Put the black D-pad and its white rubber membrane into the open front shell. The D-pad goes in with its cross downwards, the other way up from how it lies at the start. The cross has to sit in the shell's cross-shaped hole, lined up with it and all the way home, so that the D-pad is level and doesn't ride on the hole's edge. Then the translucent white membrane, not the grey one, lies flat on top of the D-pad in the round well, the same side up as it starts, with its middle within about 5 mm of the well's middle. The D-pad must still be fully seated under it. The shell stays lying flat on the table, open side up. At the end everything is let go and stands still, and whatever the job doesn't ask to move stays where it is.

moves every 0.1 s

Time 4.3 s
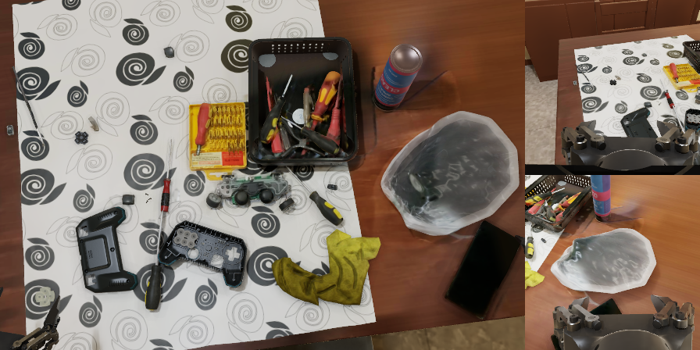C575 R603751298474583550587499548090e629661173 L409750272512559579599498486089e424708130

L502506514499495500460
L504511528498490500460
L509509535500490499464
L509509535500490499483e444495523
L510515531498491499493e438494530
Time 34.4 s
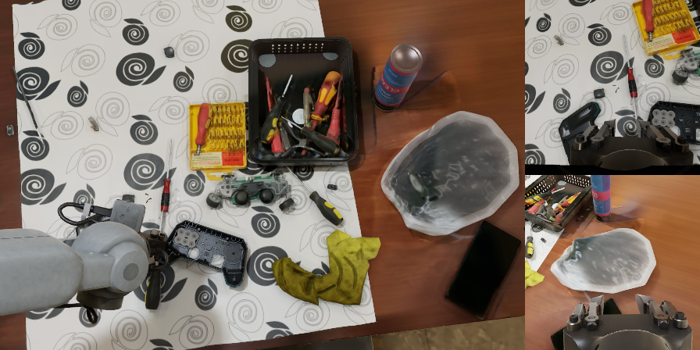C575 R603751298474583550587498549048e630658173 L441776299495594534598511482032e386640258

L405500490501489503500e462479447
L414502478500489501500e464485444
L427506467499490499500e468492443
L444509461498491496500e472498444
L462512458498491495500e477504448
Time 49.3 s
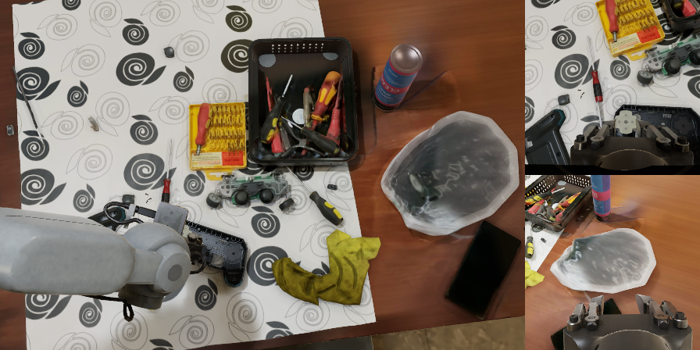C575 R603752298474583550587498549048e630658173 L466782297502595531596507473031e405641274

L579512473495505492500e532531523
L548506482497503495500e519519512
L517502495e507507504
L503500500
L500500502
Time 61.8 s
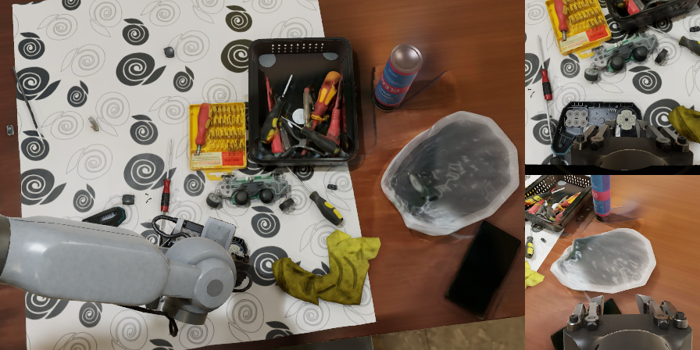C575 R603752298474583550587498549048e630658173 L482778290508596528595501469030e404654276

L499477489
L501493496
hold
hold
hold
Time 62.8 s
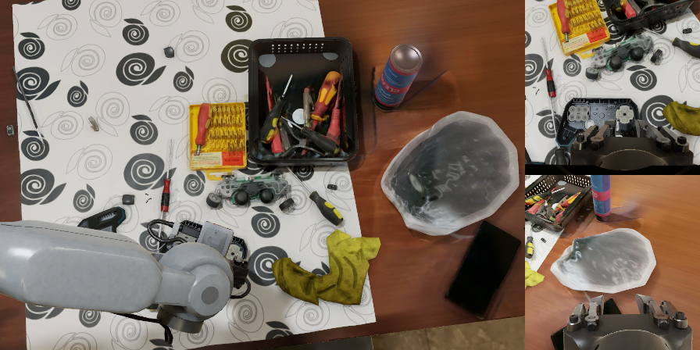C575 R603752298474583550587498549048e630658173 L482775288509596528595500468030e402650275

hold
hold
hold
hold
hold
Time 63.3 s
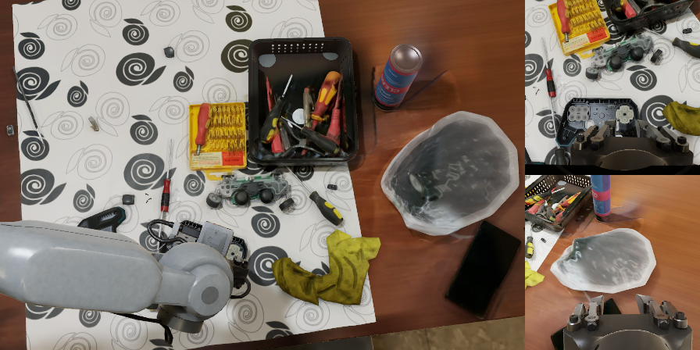C575 R603752298474583550587498549048e630658173 L482775288509596528595500468030e402650275

done
